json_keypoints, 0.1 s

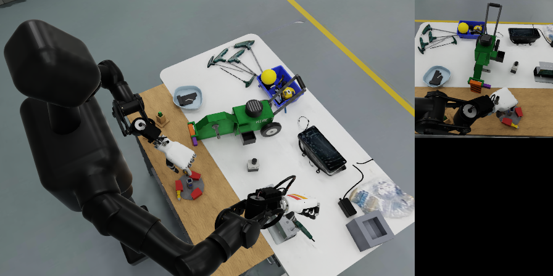R 504 -443 220, 5 -16 -99, 98 18 2, 24, tips -40 128 184, -44 175 203, -47 126 145, -65 132 133, -87 137 128. L 258 -70 102, -17 -34 -92, 60 -78 18, 34, tips 36 104 196, 38 173 208, 41 119 149, 61 124 139, 84 127 136. Camera 92 -569 1270, 24 44 -86, 87 -49 0
{"right": {"points": [497.9, -423.4, 337.9, 482.5, -447.1, 219.2, 526.1, -438.9, 220.2], "thumb": [-40.4, 128.2, 184.3], "index": [-43.7, 174.9, 202.6], "middle": [-46.5, 125.7, 144.9], "ring": [-65.0, 131.6, 132.8], "little": [-87.4, 136.8, 128.4]}, "left": {"points": [278.2, -29.0, 213.3, 274.3, -91.6, 107.4, 242.1, -49.3, 97.4], "thumb": [35.9, 104.2, 196.4], "index": [38.4, 172.8, 208.2], "middle": [41.2, 119.0, 149.1], "ring": [61.3, 123.9, 139.3], "little": [84.2, 126.7, 136.2]}}

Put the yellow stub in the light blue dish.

{"right": {"points": [497.9, -423.3, 337.7, 479.4, -447.6, 219.0, 529.0, -438.3, 220.1], "thumb": [-40.4, 128.9, 184.0]}, "left": {"points": [268.9, 4.5, 206.7, 265.2, -65.6, 105.8, 227.6, -28.4, 95.7], "thumb": [35.9, 104.9, 196.4], "index": [38.5, 172.1, 208.2], "ring": [61.3, 123.9, 139.2]}}
